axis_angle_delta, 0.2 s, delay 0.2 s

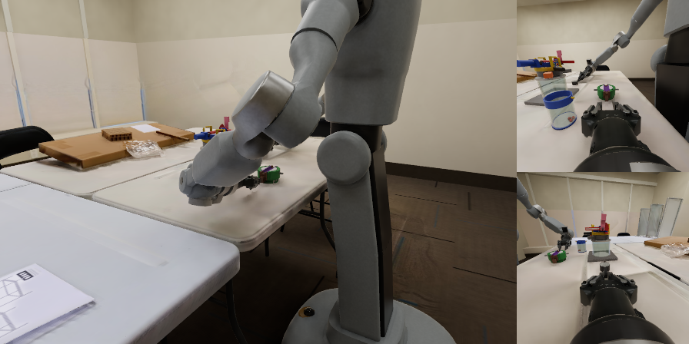R 495 -210 24, 17 95 -26, 98 -18 0, 10. L 284 96 34, 7 -96 -26, -100 -7 0, 31. Camera -246 975 371, 49 -82 -29, -86 -51 0

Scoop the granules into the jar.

right position: 0.0 0.0 -0.6; rotation: -0.29 -0.89 0.36 0.1; gripper: 0.0
left position: 0.0 0.0 0.0; gripper: 3.2
